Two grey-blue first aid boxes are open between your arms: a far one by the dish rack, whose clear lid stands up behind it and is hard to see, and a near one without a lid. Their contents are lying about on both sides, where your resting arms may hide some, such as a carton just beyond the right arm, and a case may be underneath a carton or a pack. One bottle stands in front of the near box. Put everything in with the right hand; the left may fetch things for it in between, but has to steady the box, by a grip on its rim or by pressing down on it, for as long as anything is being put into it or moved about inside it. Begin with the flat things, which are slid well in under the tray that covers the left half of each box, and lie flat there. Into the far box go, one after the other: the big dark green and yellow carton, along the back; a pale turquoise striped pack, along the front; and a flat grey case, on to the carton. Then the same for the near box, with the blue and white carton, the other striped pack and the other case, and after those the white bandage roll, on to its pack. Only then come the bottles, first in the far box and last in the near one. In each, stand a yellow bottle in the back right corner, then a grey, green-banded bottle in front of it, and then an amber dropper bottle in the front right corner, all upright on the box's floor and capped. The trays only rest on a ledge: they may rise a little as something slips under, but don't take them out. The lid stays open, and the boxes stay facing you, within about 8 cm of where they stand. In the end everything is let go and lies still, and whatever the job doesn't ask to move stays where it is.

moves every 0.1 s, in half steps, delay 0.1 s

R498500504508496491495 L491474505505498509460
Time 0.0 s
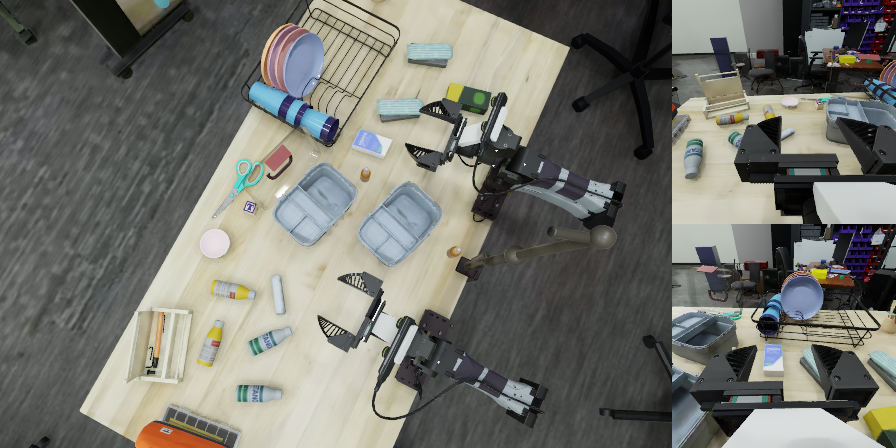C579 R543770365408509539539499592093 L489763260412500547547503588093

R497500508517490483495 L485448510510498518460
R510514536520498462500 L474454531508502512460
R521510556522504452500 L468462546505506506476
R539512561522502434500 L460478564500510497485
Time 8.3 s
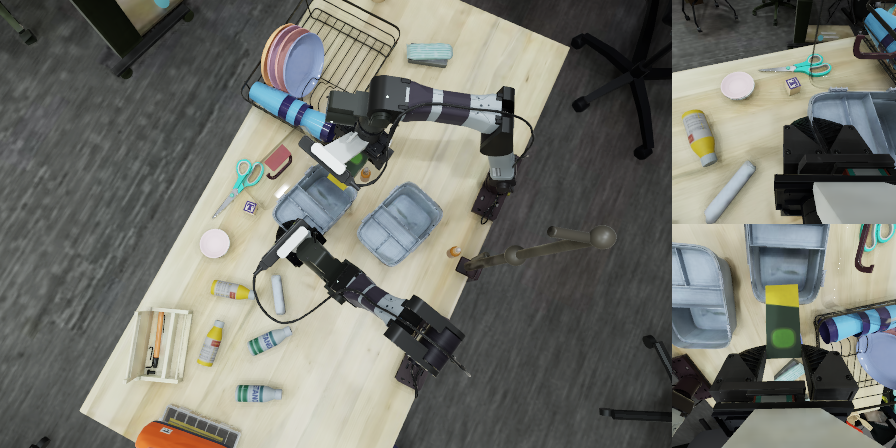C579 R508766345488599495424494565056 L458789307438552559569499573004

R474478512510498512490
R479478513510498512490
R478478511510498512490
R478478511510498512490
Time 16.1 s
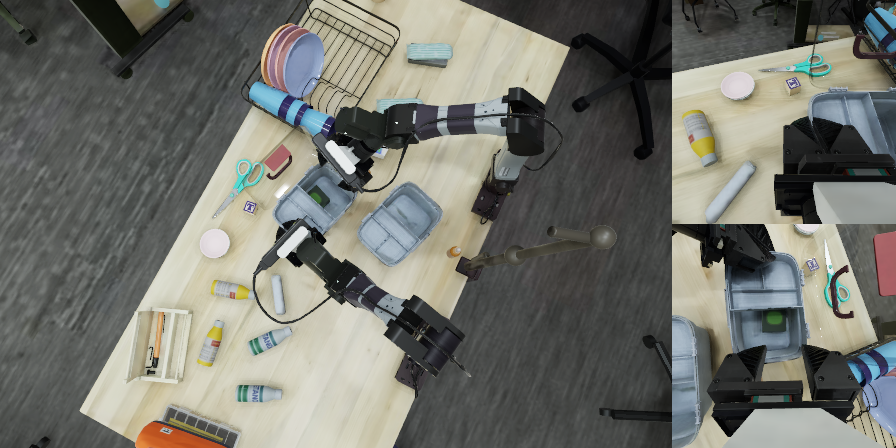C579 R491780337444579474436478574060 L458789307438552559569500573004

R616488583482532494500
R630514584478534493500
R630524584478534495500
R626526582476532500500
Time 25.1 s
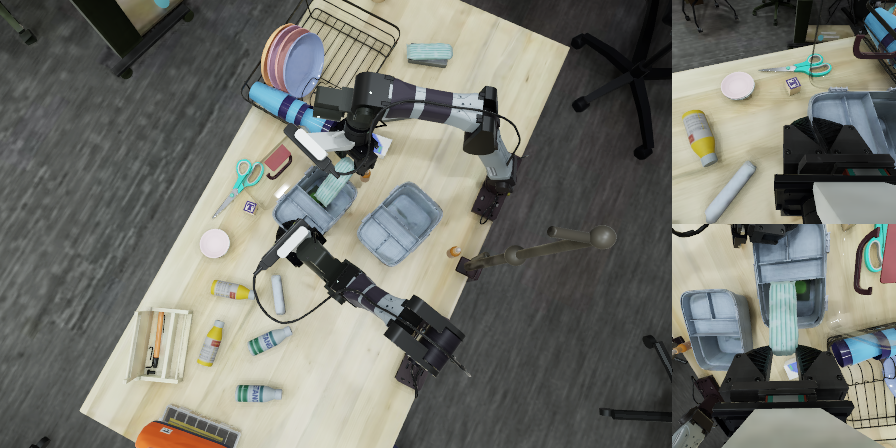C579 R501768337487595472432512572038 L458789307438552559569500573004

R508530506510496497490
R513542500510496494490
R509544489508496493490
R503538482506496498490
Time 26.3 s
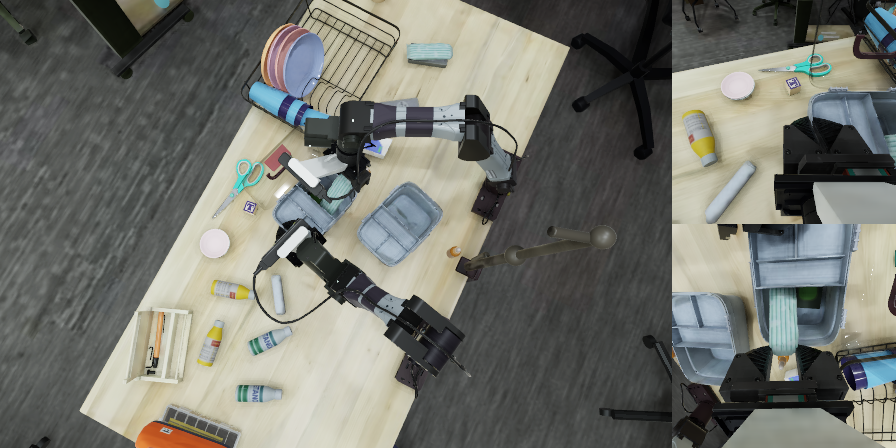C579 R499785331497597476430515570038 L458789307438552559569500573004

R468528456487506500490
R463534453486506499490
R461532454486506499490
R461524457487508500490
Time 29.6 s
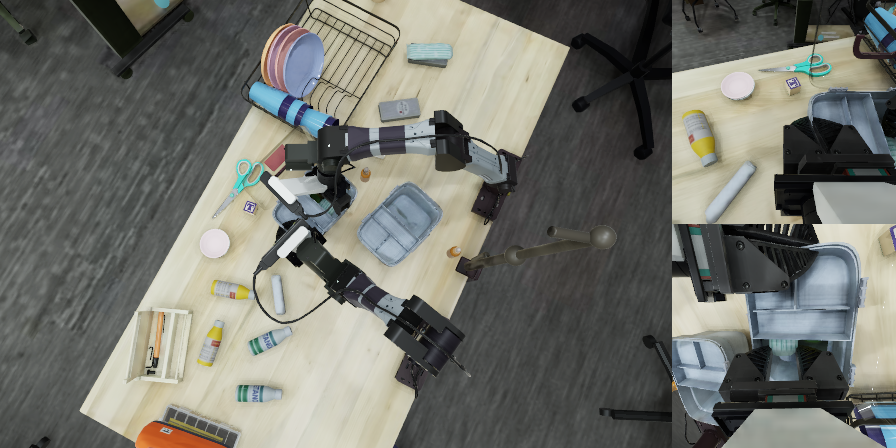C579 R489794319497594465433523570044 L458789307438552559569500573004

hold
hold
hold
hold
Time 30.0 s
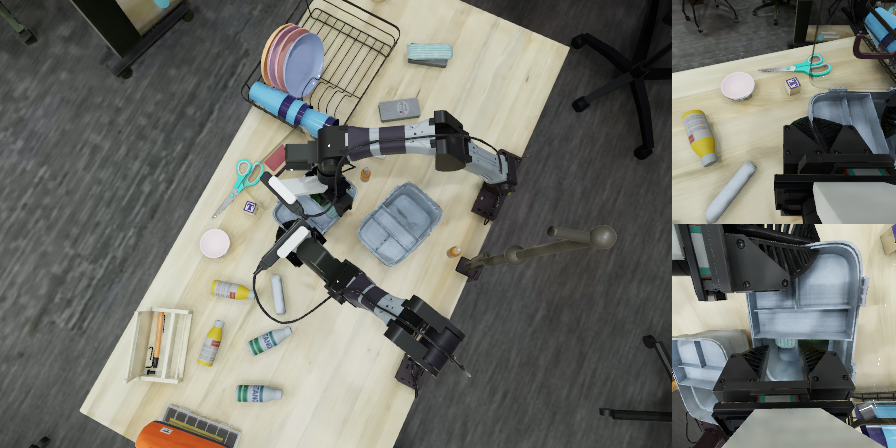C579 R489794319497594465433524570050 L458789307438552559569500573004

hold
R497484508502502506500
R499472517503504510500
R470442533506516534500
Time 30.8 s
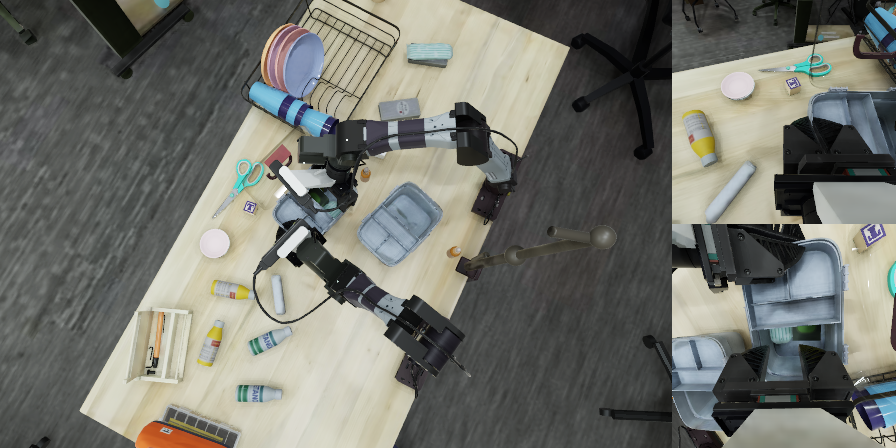C579 R490789323481593469436512576050 L458789307438552559569500573004

R508464525504512526500
R493480516503508516500
R493486514502506511500
R489480512502504511500
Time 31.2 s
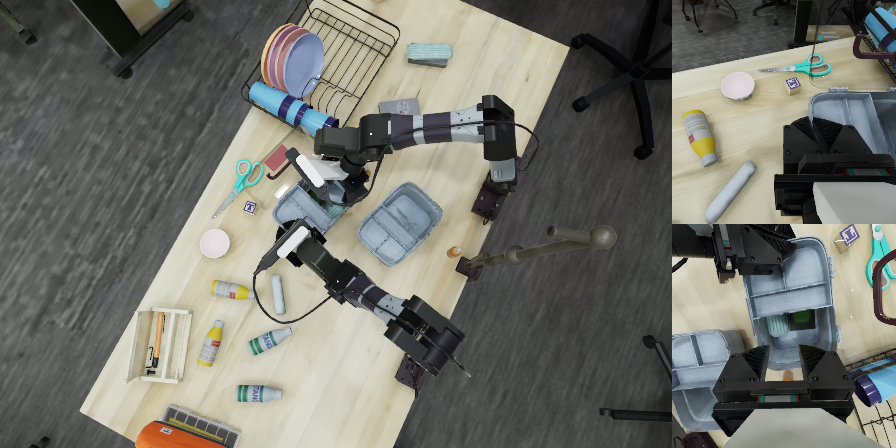C579 R493785325471591472440506579050 L458789307438552559569500573004

R491480511502504511500
R492480512502504511500
R492480512502504511500
R493480511502502511500
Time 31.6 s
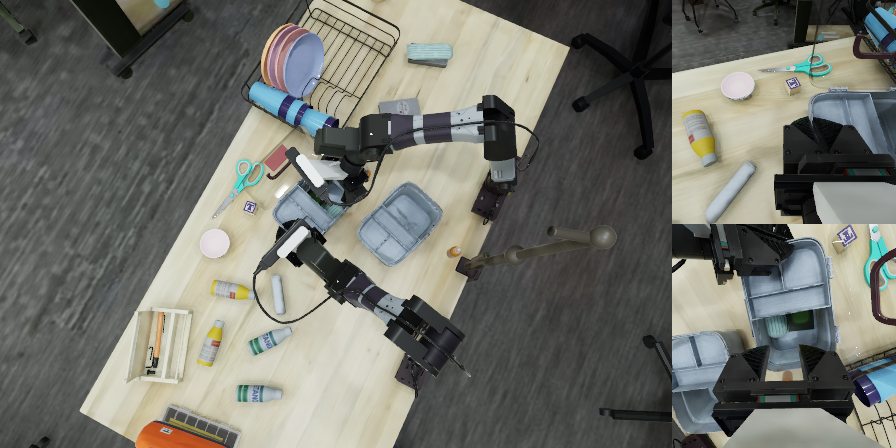C579 R493785326470591472440505580050 L458789307438552559569500573004

R494480508502502509500
R495486504
hold
hold
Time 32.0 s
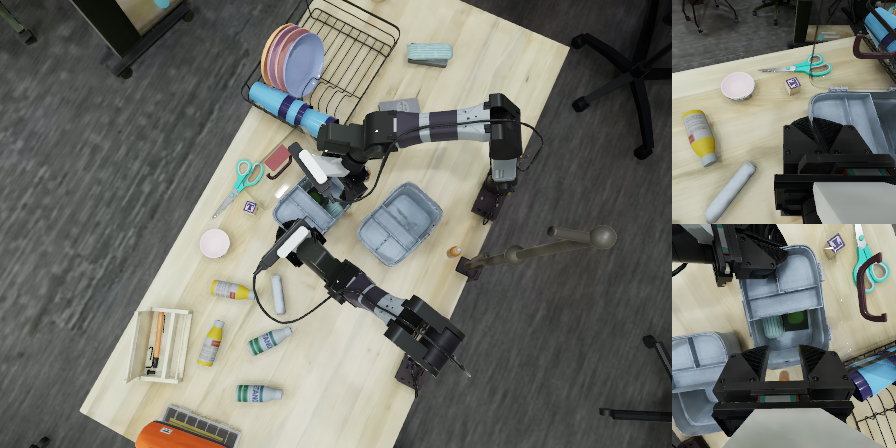C579 R492782327465590473441501581050 L458789307438552559569500573004

R502504499
R502504499
R502504499
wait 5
R511498509497502500540
R521492519496506498540
R538484541493512504521
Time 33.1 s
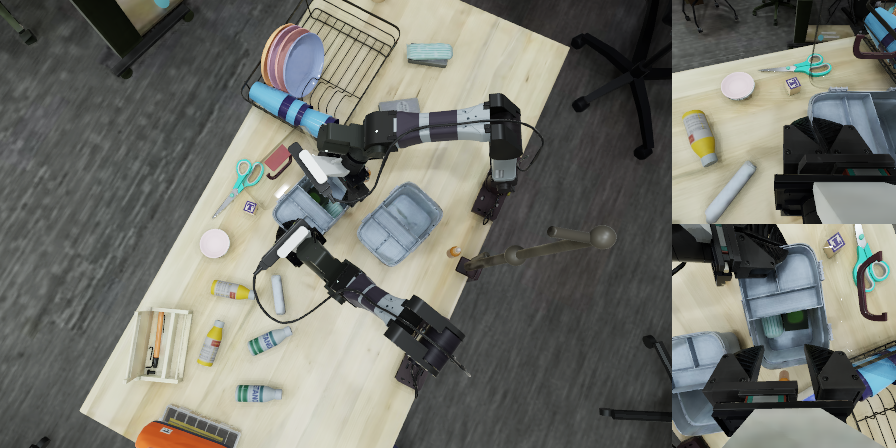C579 R493783327466590474441502581079 L458789307438552559569500573004

R548470556492516509500
R567470575489518515500
R570476582487518519500
R585494590488518520500
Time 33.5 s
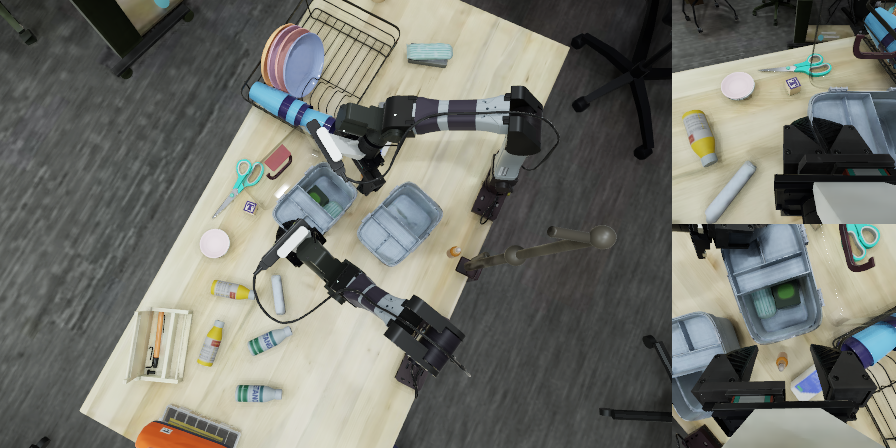C579 R503782339462589476451503587089 L458789307438552559569500573004

R591506594491518521500
R592512592493516522500
R588510593495514525500
R585512593497512527500
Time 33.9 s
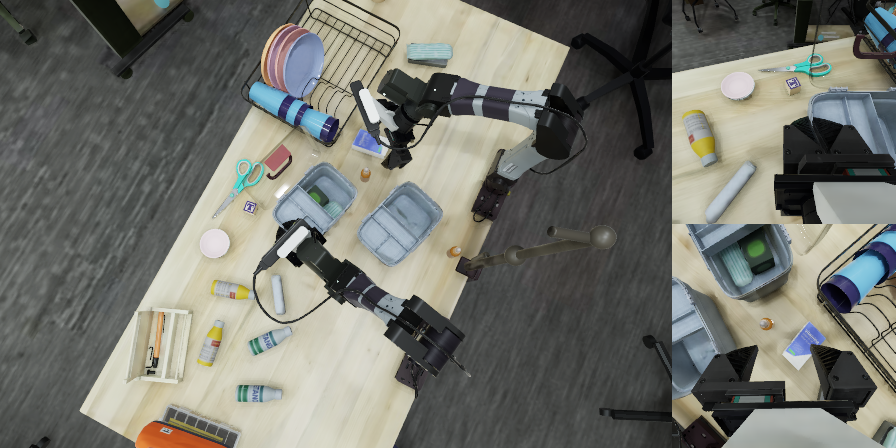C579 R521785358453586480468505595089 L458789307438552559569500573004

R586514592499510527500
R581516586501508526500
R576516577502508524500
R564510566505504522500
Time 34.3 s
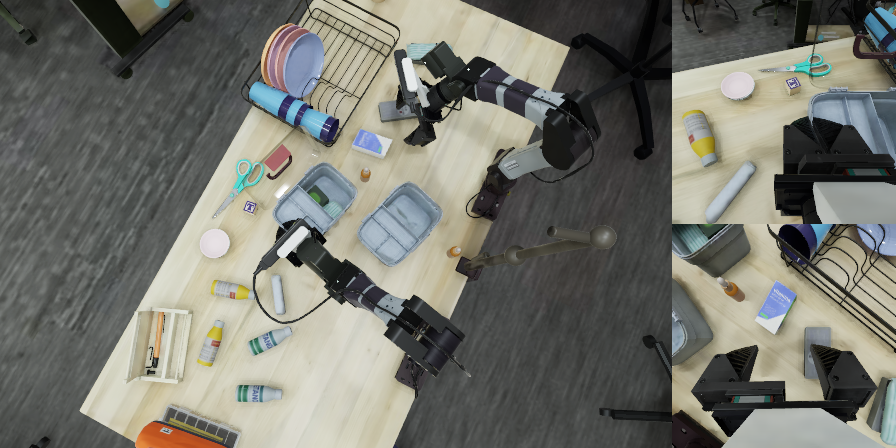C579 R539790376444582487484504599089 L458789307438552559569500573004

R558508558505502522500
R547504549504500517500
R542510540500500516500
R528512523496500511500
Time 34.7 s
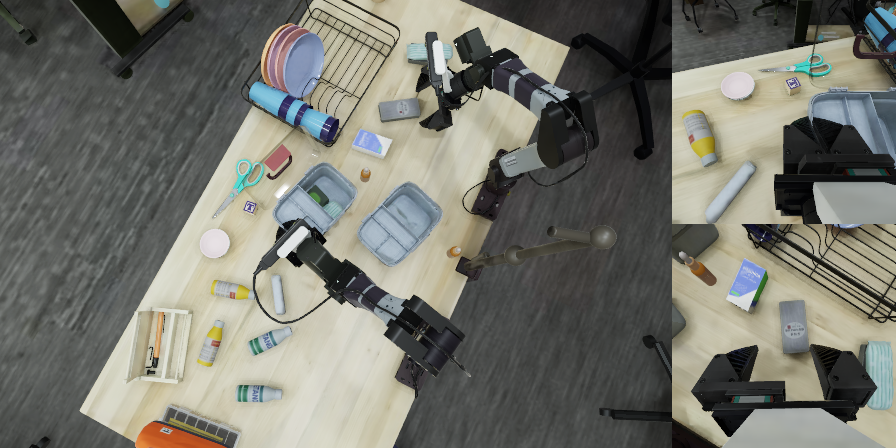C579 R551792389438578496494500600089 L458789307438552559569500573004

R515508511494500508500
R502500499495496507500
R492498491495494507500
R491498489495494507500
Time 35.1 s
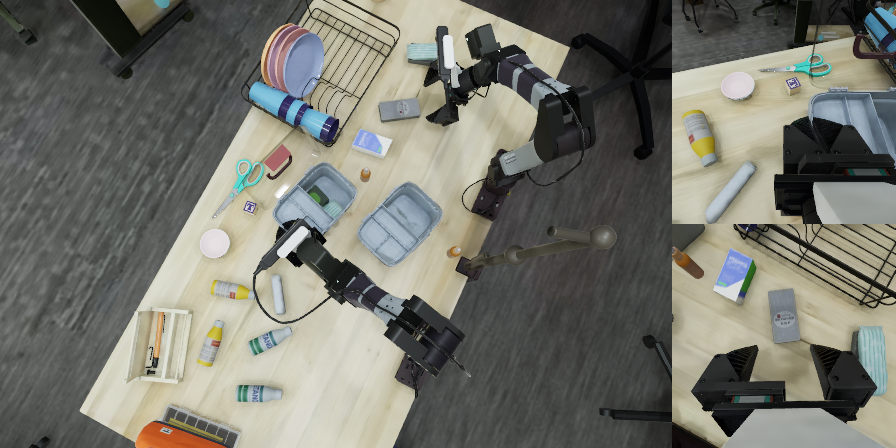C579 R555794393437578498497500600089 L458789307438552559569500573004

R491498489494494508500
R491498489494494508500
R491498489494494508500
R492498491494496505500
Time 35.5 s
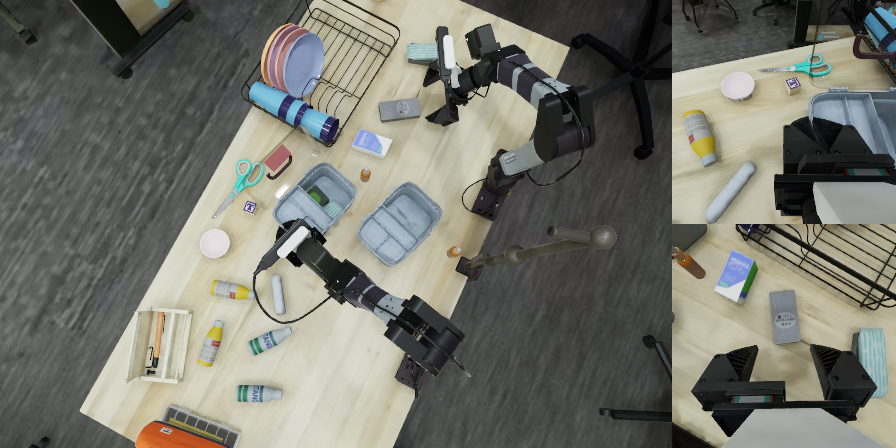C579 R555794392436577497496500600089 L458789307438552559569500573004

R495496494
R497496497
hold
hold
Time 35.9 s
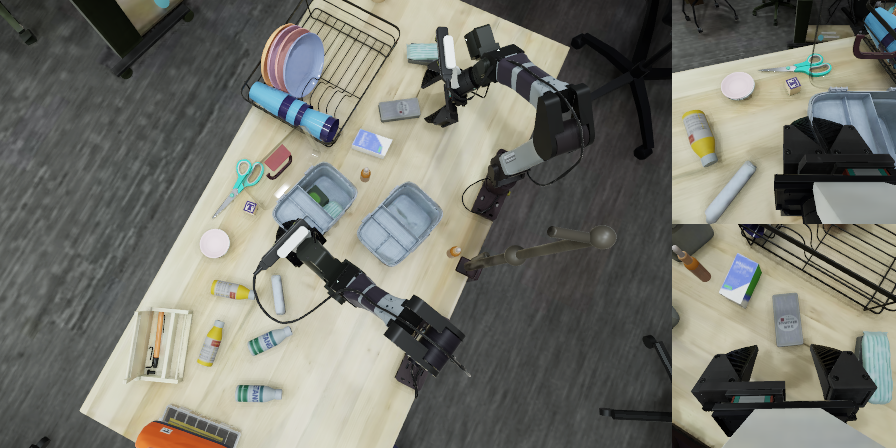C579 R554793391434575495495502600089 L458789307438552559569500573004

hold
R500498503
R498498504
R500498506
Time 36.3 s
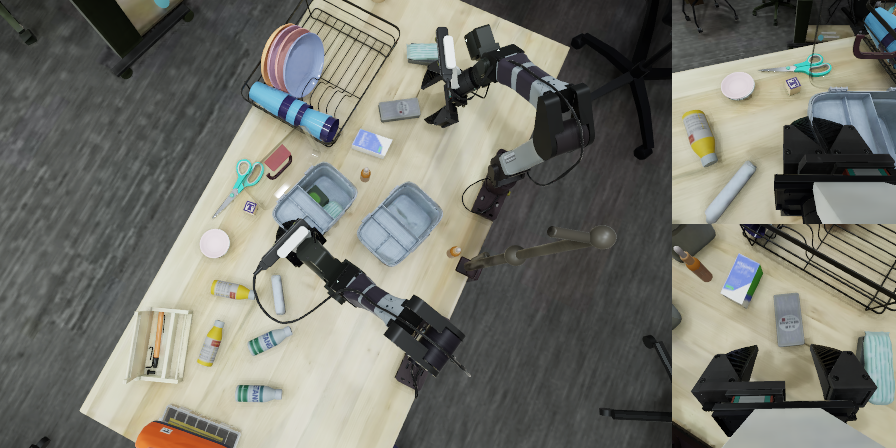C579 R554793391434575494494502600089 L458789307438552559569500573004

R498498504
hold
hold
hold
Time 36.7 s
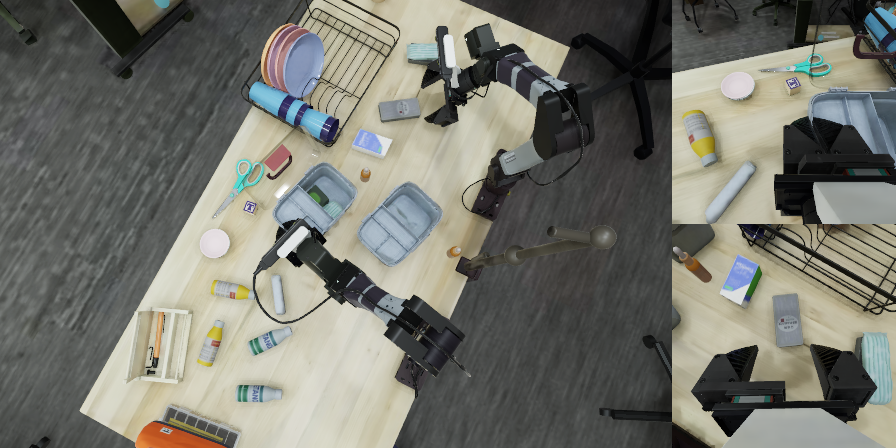C579 R554793392434575495494502600089 L458789307438552559569500573004

R493508511506498500500
R486516520508494501500
R477538525510492502500
R468552527510488502500
R470560520510488502500
R476564512507488502500
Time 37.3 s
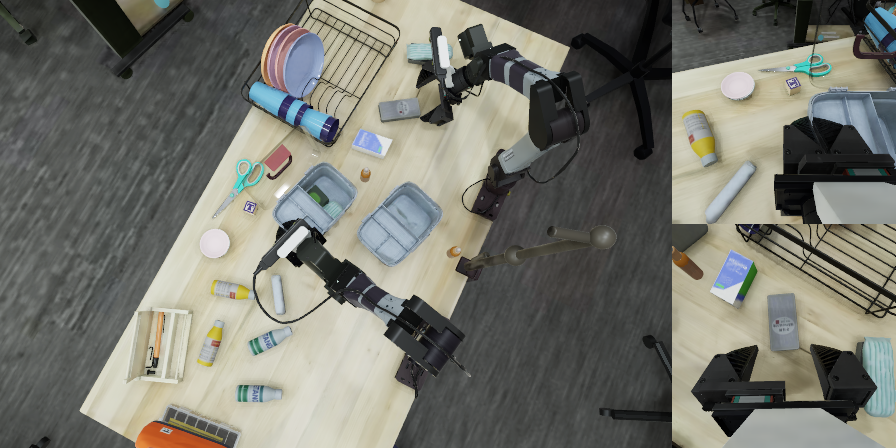C579 R550800395434575493491502600089 L458789307438552559569500573004

R489552499503492500500
R497546484499494498500
R500530479
R500520482
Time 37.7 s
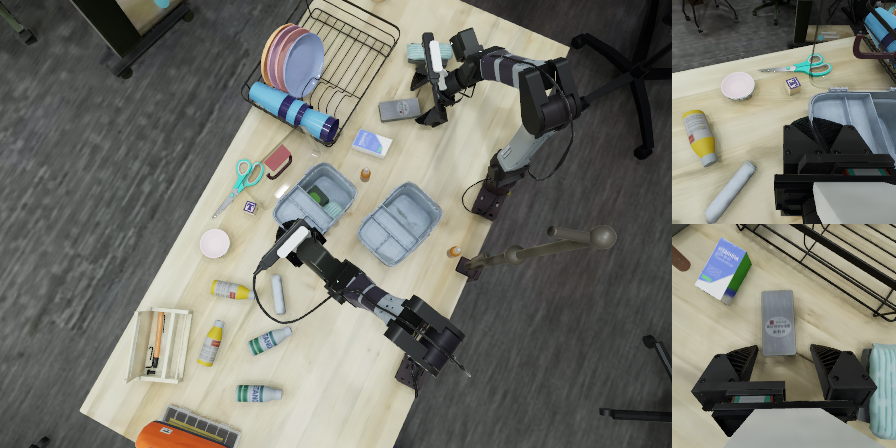C579 R549806396435575492489502599089 L458789307438552559569500573004

R501514486
R501514486
R501514483
R501512486
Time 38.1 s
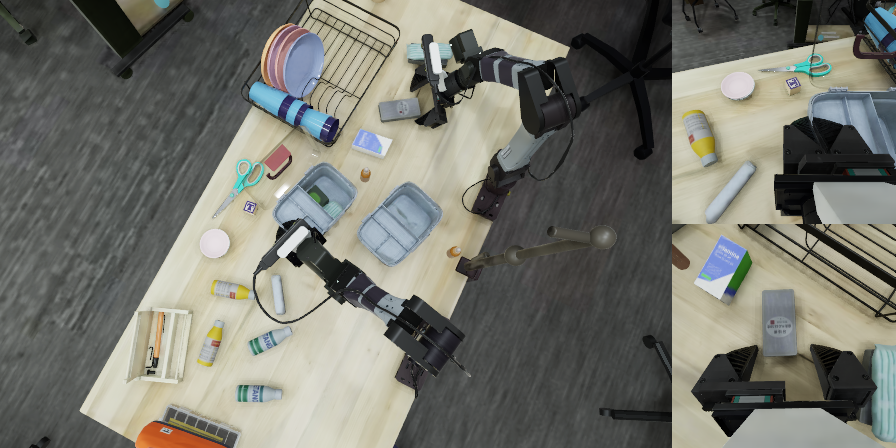C579 R549807395435575492488501599089 L458789307438552559569500573004

R501508492
hold
hold
hold
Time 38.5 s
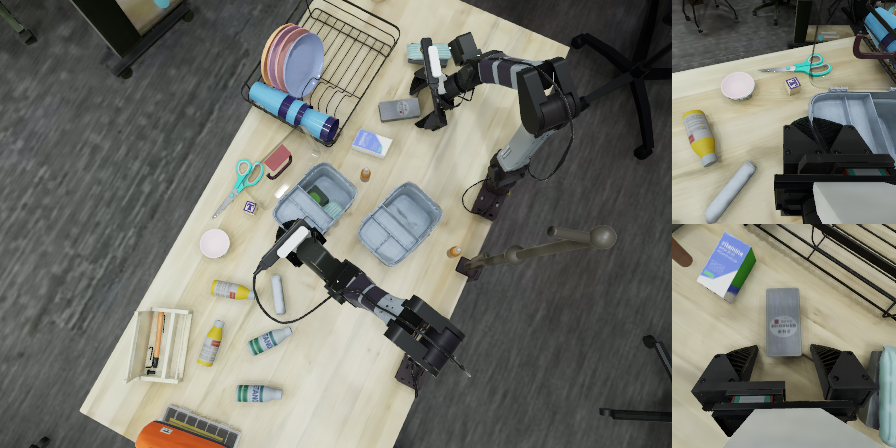C579 R549808394435575490487502599089 L458789307438552559569500573004

hold
R502500499499500498460
R502500499499500498460
R502500499499500498460
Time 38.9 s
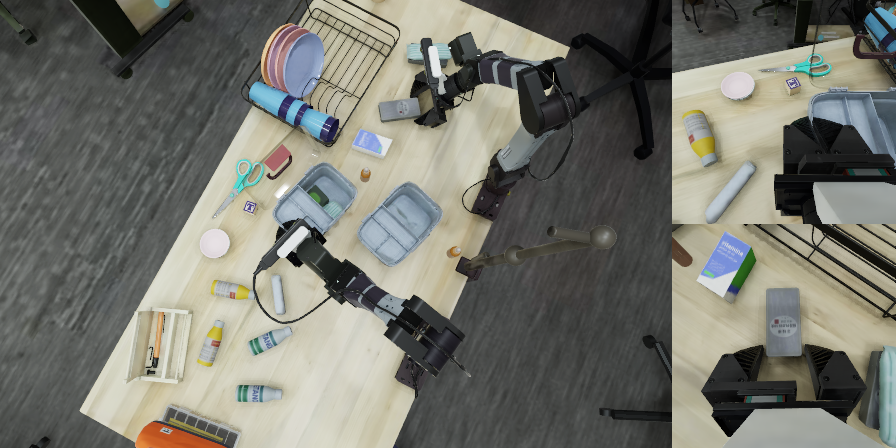C579 R549808394435575490487501599063 L458789307438552559569500573004

R500500500500500500460
R500500500500500500460
R500500500500500500460
R505484485493500495490
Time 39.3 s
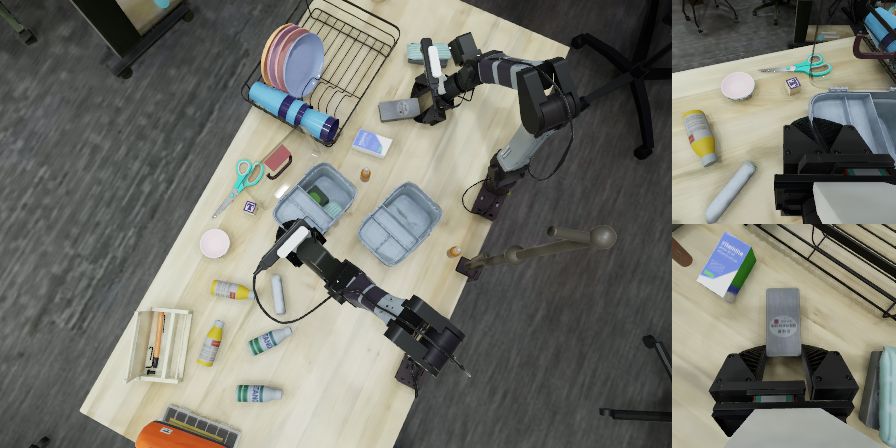C579 R549808394435575490487502599056 L458789307438552559569500573004

R508470469487498490490
R503438461487494485490
R497408463493490482490
R482388470504488483490
R475384471507486484490
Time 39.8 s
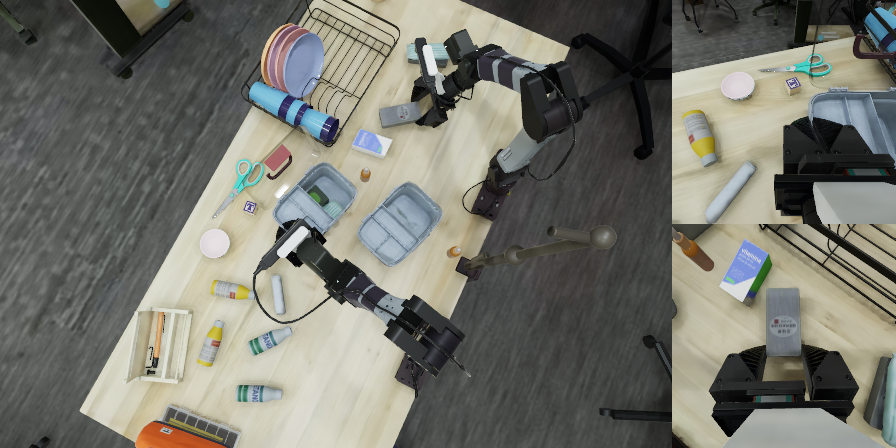C579 R548801389441579483482507598056 L458789307438552559569500573004

R468396451506482476490
R467406436507482468490
R453408424513476466490
R445406421518474466490
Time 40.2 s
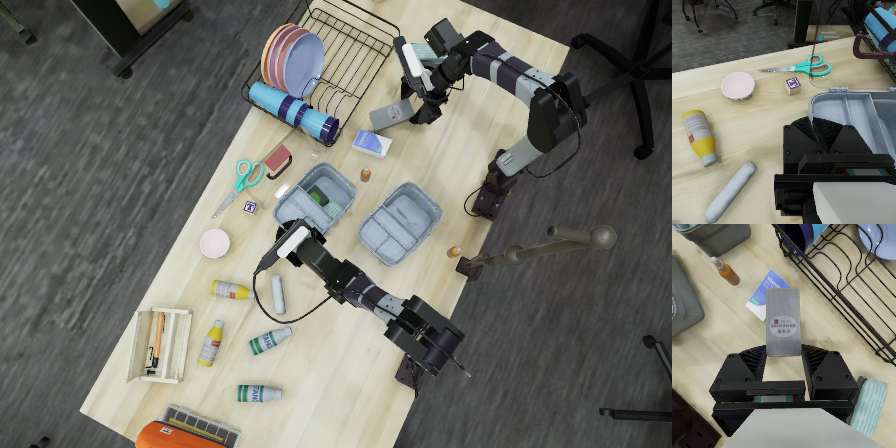C579 R538784379454586479465504593056 L458789307438552559569500573004

R434414420526472469490
R431428419529470470490
R427452418532470470490
R424464420535470473490
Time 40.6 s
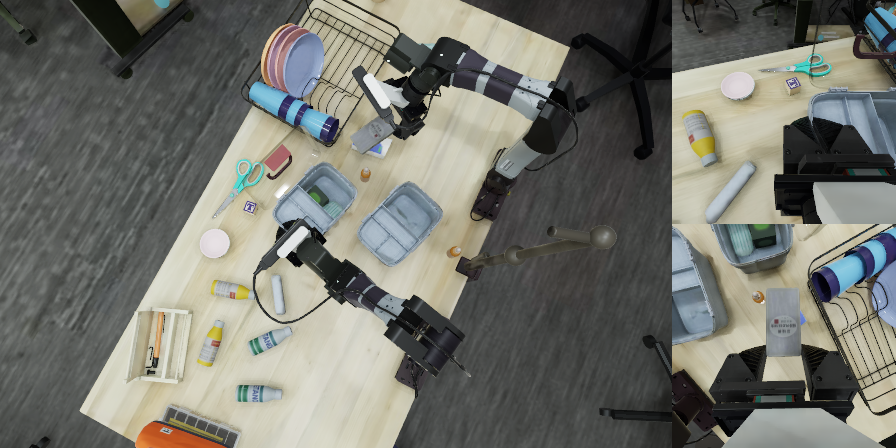C579 R524772364467593482445497583056 L458789307438552559569500573004

R423472426536470480490
R422474433535472489490
R432484448533476495490
R436492460530480501490
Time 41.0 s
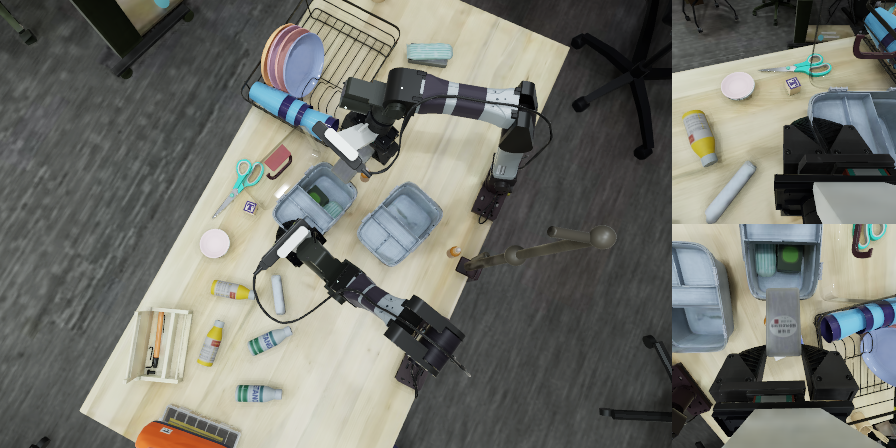C579 R509769347479597490426491566056 L458789307438552559569500573004

R458496475523488502490
R469496485515494503490
R482490500511500504490
R487486509508502506490
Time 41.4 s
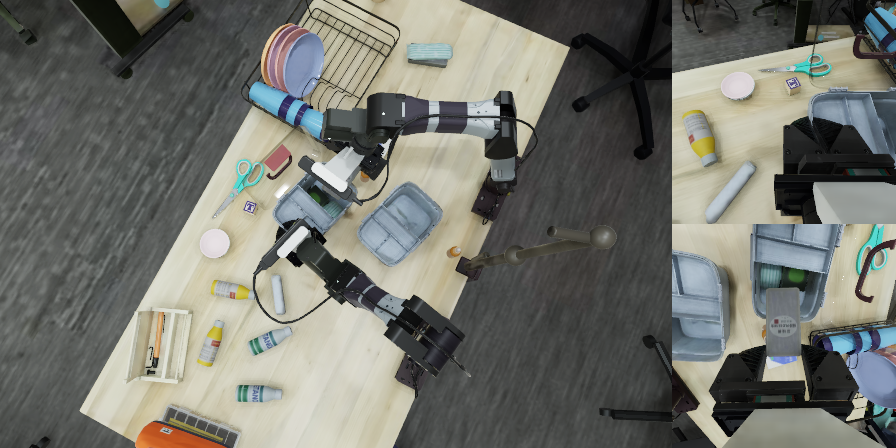C579 R503771339482598496419488557056 L458789307438552559569500573004

R488482513507504508490
R489482515505504506490
R489482512505504506490
R489482512505504506490
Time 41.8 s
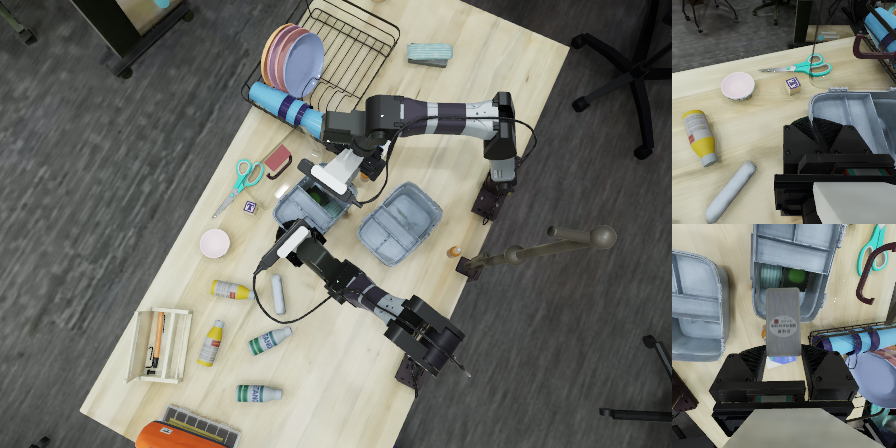C579 R503771339482598497418487556056 L458789307438552559569500573004

R491486511504504507490
R494492508
R497496505
R495496504
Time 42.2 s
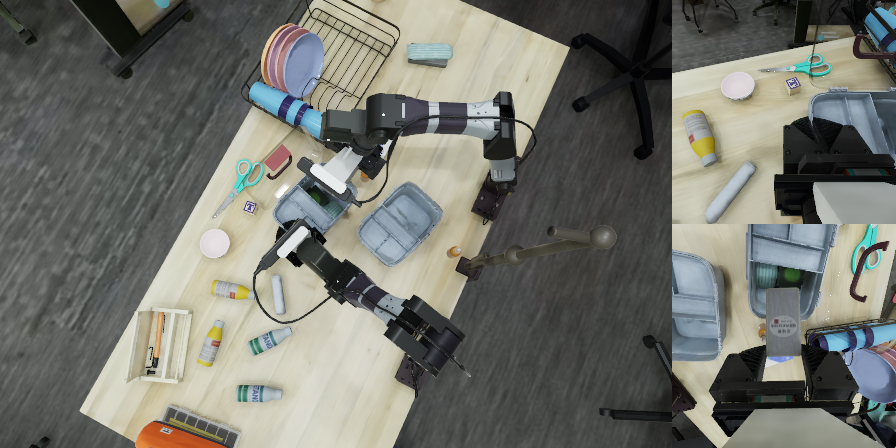C579 R502770340481598499419485557056 L458789307438552559569500573004

R497496503
hold
hold
R502498499
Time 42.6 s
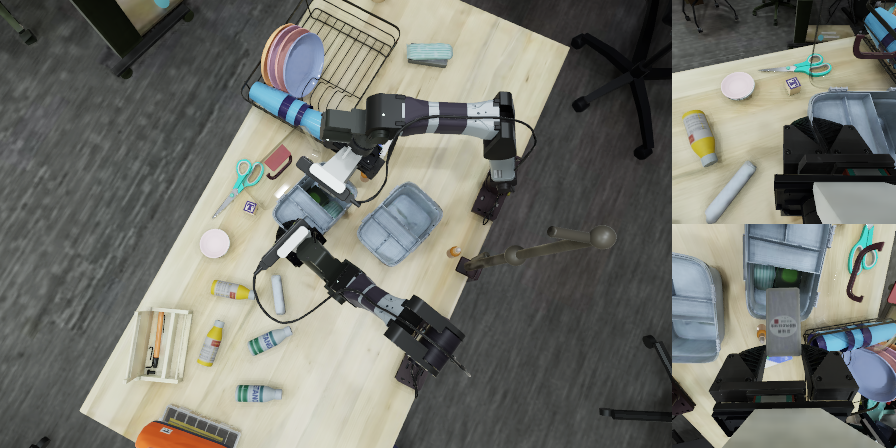C579 R501769340480598499420484557056 L458789307438552559569500573004

R504498499
R504498499
R504496499
R504494499
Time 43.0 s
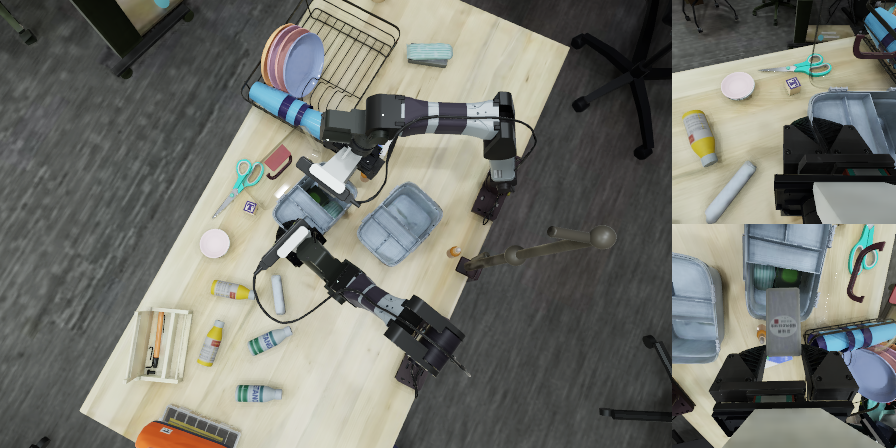C579 R501770340480598499420484557056 L458789307438552559569500573004

R503494500
R503496500
hold
hold
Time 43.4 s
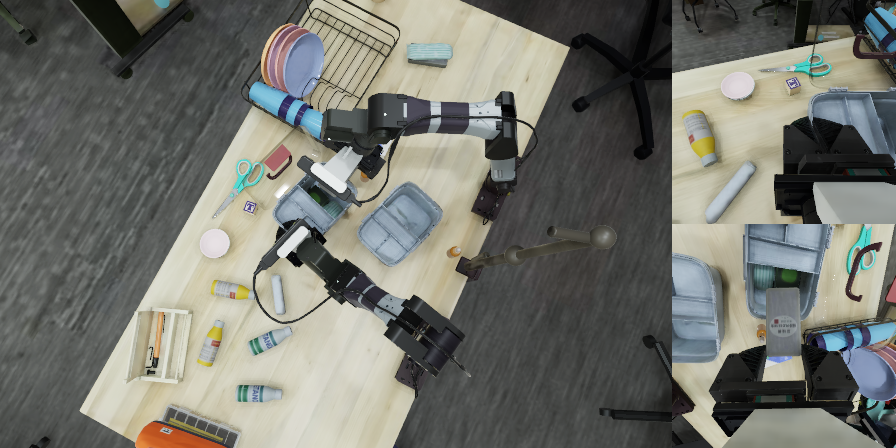C579 R502769340479598499420483557056 L458789307438552559569500573004

hold
R504510502508500491490
R507518505517500483490
R503528497523502475490
R494540484525504471490
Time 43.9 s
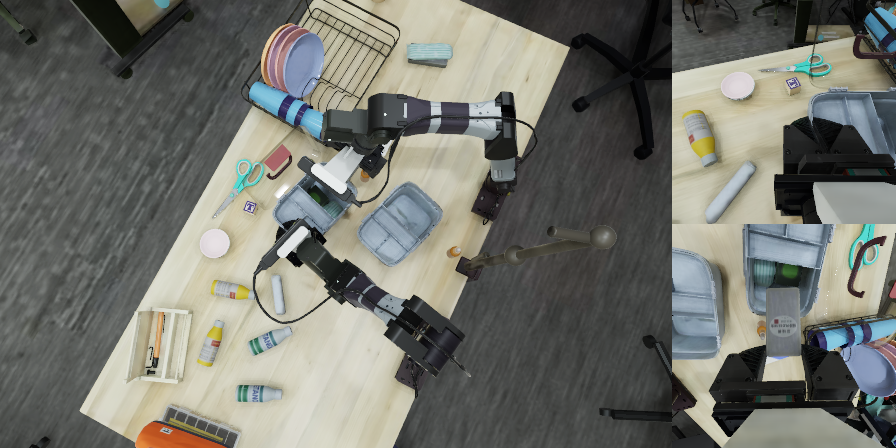C579 R502768341481598503420483557056 L458789307438552559569500573004

R488556471514512470490
R485562468504520471490
R476556475491528484490
R468550478482530494490
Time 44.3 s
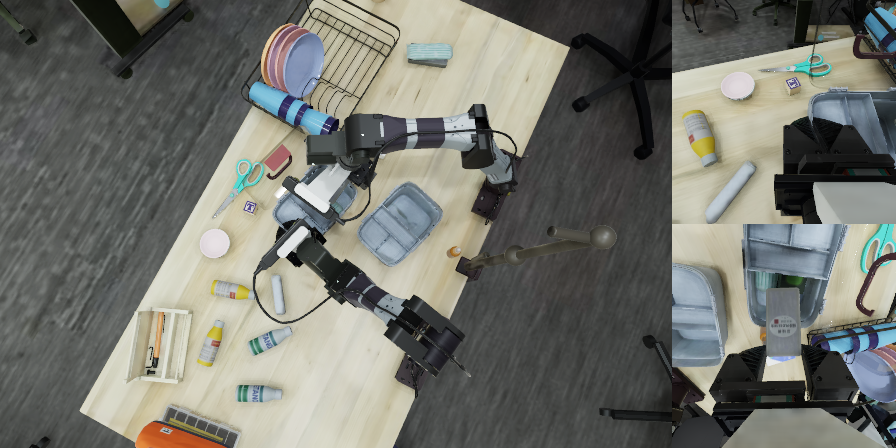C579 R498774336492599508421488560056 L458789307438552559569500573004

R472546479473530505490
R466546479466528513490
R467548483464524520490
R460528481464520528490
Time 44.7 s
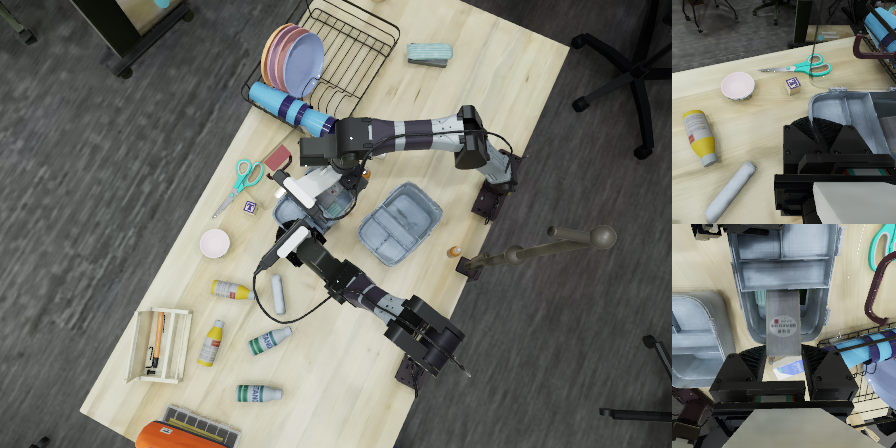C579 R496783333493600499430496571056 L458789307438552559569500573004

R448506476464516541490
R438506474465512546490
R436512471468508549490
R431510469470504552490
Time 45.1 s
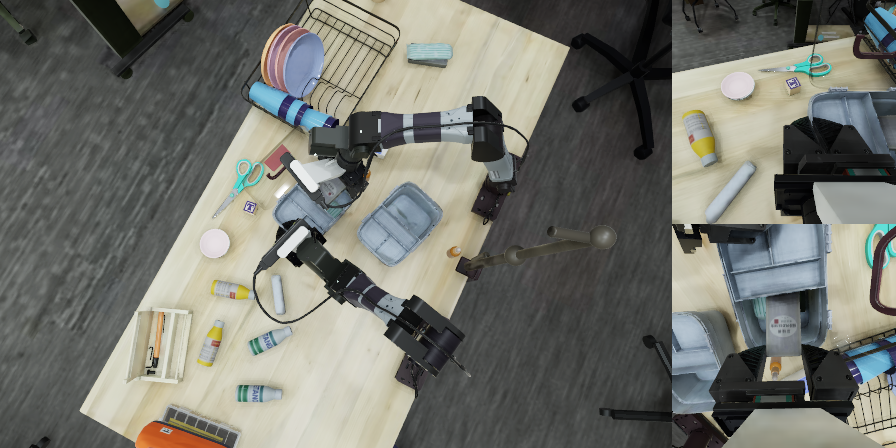C579 R495788333480597485437499578056 L458789307438552559569500573004

R426504469475502553490
R421502470479500555490
R419500470482498555490
R418498472485496553490
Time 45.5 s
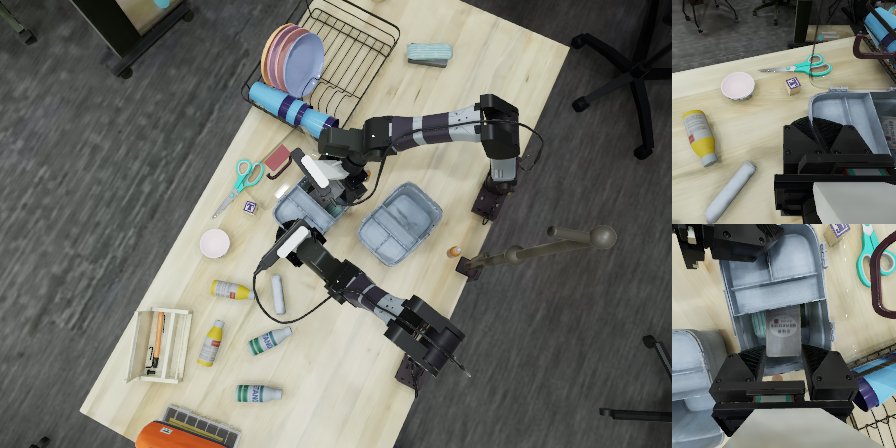C579 R491793330462589476440496580057 L458789307438552559569500573004

R426500469486494549490
R429496469489494546490
R451502471492496533490
R472508474493496519490
